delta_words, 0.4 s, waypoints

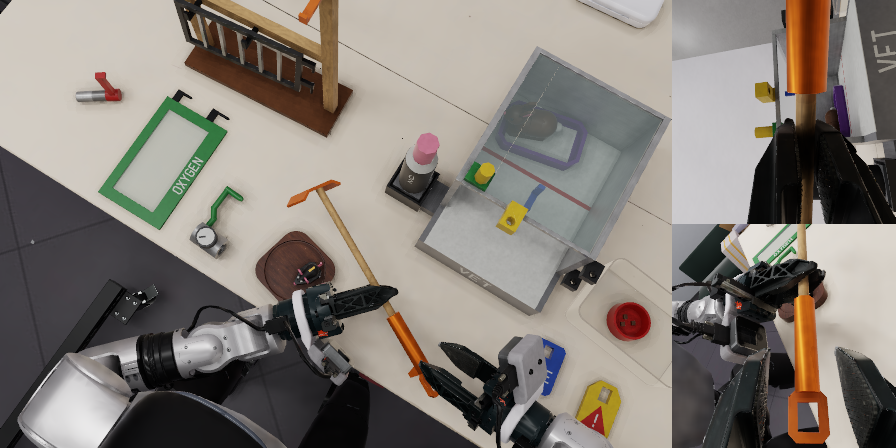R 116 724 17, -74 34 59, 66 57 50, 39. L 61 741 95, 96 -14 25, 9 97 21, 9. Camera 849, 0 97 24, 100 0 0

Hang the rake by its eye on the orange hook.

R right 11 up 2 near 6 cw 1 tipright 1 open 1 L down 1 near 1 tipnear 1 close 9
